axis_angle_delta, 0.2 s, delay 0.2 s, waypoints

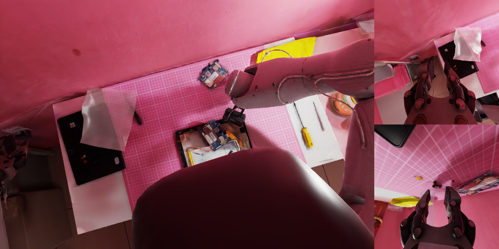R 424 -245 22, 26 -20 -95, 61 79 0, 35. L 384 424 218, 66 -24 -71, -34 -94 0, 21. Camera 189 13 1015, 15 -4 -99, -27 -96 0

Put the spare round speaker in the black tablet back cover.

right position: -0.1 -0.1 -0.8; rotation: -0.66 0.42 0.62 0.2
left position: 0.0 0.0 0.0; rotation: -0.66 0.51 -0.56 0.1; gripper: 2.1
